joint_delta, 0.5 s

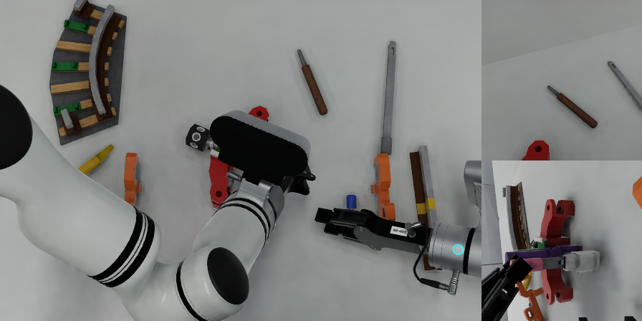R joints 23 94 19 37 5 58 -57, 299 -111 49, 31 84 -44, -16 -41 -90, 35. L joints -84 -110 2 -89 -12 62 56, 375 -52 106, 63 -31 -71, -43 -90 1, 14. Camera 110 14 790, 35 0 -93, 0 -100 0

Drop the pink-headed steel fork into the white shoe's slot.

R500500500500500500500501 L506490505515506494498486
